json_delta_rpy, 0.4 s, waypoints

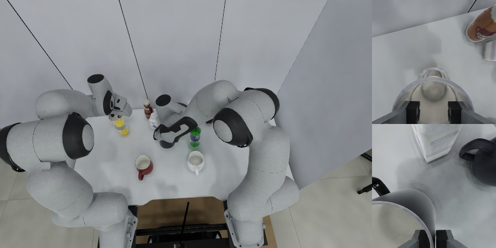R 431 31 109, 3 -4 -100, 71 -70 5, 6. L 502 321 183, 0 0 -100, -26 -97 0, 29. Camera -151 -41 1105, 53 -1 -85, -6 -100 -2

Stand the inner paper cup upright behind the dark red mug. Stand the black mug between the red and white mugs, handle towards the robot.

{"right": {"position": {"x": -25.4, "y": -8.3, "z": 2.2}, "rotation": {"roll": -1.1, "pitch": -1.1, "yaw": 23.0}, "grip": 0.00}, "left": {"position": {"x": -0.1, "y": 0.0, "z": 0.0}, "grip": 0.46}}
